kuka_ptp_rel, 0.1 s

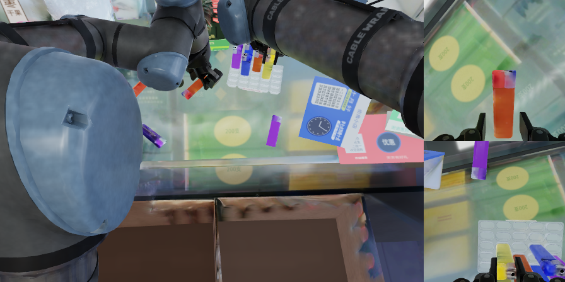R joints -66 -118 -92 -60 91 214, 631 -170 84, -2 1 -100, 19 98 1, 22. L joints -104 -125 -96 -40 85 210, 623 -11 16, 12 -13 -98, 70 71 0, 40. Camera 75 -6 751, 46 -3 -89, -4 -100 1

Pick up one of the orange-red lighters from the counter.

R: PTP_REL {A1 0.00, A2 0.01, A3 -0.05, A4 0.05, A5 0.00, A6 0.01}
R: GRIP(0.1)
L: GRIP(35.6)
